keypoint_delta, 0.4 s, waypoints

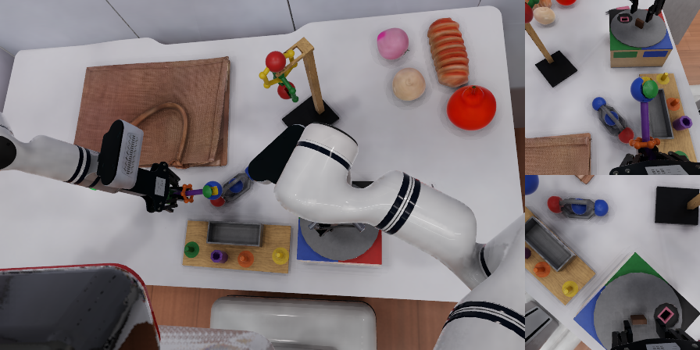R -29 710 114, 0 100 0, 75 0 66, 37. L -317 704 167, 42 90 -3, -6 -1 -100, 9. Camera 831, -21 94 26, 98 22 0

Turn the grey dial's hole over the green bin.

R499522499495501497502501503 L500500500500500509499500491
